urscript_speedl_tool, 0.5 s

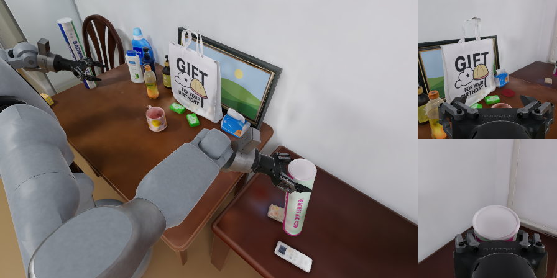R 298 528 320, 93 35 -8, -8 -2 -100, 68. L -445 569 870, 96 26 6, 6 0 -100, 101. Camera 867, 3 75 66, 100 -4 0

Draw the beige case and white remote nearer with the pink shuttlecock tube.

speedl(in_tool([0.029, -0.240, -0.133, 0.60, -0.16, -0.30]), a=5) # right
rq_move(187) # right
speedl(in_tool([0.000, 0.000, 0.000, 0.00, 0.00, 0.00]), a=5) # left
rq_move(1) # left
